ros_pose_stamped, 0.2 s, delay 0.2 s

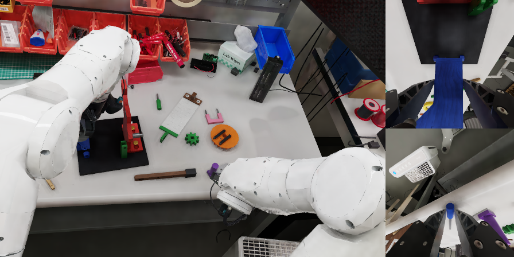R 421 -291 16, 41 -22 -88, 45 89 -1, 16. L 508 172 97, -9 32 -94, -96 -28 0, 52. Camera -15 -8 858, 60 -15 -79, 0 -98 18
right_pose: {position: {x: 0.4213, y: -0.2913, z: 0.0165}, orientation: {x: 0.223, y: 0.945, z: -0.061, w: 0.234}}
right_gripper: {position: 0.0159}
left_pose: {position: {x: 0.5084, y: 0.1718, z: 0.0966}, orientation: {x: -0.789, y: 0.591, z: 0.135, w: 0.100}}
left_gripper: {position: 0.0522}

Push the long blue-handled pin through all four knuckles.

right_pose: {position: {x: 0.4206, y: -0.2906, z: 0.0208}, orientation: {x: 0.224, y: 0.944, z: -0.060, w: 0.235}}
right_gripper: {position: 0.0000}
left_pose: {position: {x: 0.5085, y: 0.1717, z: 0.0966}, orientation: {x: -0.789, y: 0.591, z: 0.135, w: 0.100}}
left_gripper: {position: 0.0110}
